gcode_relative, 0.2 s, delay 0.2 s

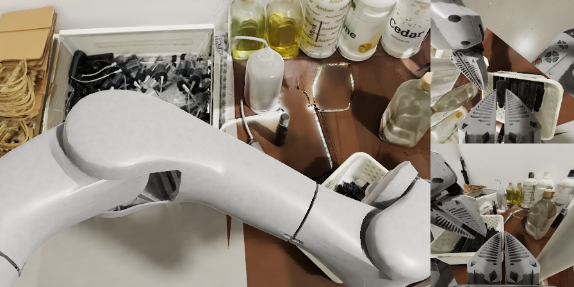R 332 -361 100, 67 53 -52, 59 -80 -6, 5. L 300 -302 107, 30 -24 -92, -59 71 -38, 20. Camera 67 -3 894, 44 -5 -90, -11 -99 0

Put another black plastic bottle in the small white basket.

T1 G91 G1 X-0.5 Y0.2 Z0.0 A0.0 B0.0 C0.0 S1.2
T2 G91 G1 X0.6 Y0.5 Z-1.1 A0.1 B0.3 C0.1 S34.0
